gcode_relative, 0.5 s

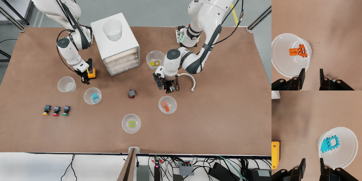R 476 -357 145, 26 6 -96, 93 23 27, 34. L 546 246 147, 24 8 -97, -92 -30 -26, 34. Camera 844 38 1050, -31 -2 -95, -1 100 -2

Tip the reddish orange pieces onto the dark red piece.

T1 G91 G1 X4.1 Y-2.9 Z-8.4 A0.2 B0.0 C0.5 S34.2
T2 G91 G1 X0.2 Y-2.7 Z-5.7 A0.4 B-0.1 C-1.1 S34.2
